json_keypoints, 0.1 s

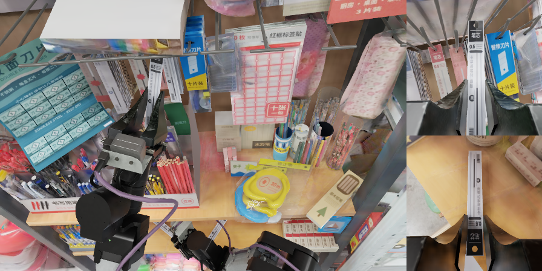R 231 228 46, 53 77 -35, 82 -57 0, 21. L 250 168 687, 69 -25 68, -14 -97 -22, 21. Camera -128 10 1065, 61 13 -78, 8 -99 -10
{"right": {"points": [166.7, 135.7, 88.0, 214.2, 239.7, 46.2, 247.6, 216.6, 46.3]}, "left": {"points": [167.0, 198.0, 605.6, 247.2, 148.0, 682.4, 252.8, 187.8, 691.4]}}

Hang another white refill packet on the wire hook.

{"right": {"points": [166.7, 135.8, 87.9, 218.3, 236.9, 46.0, 243.3, 219.5, 46.1]}, "left": {"points": [166.7, 197.9, 603.3, 247.5, 152.7, 681.0, 251.7, 181.2, 687.6]}}
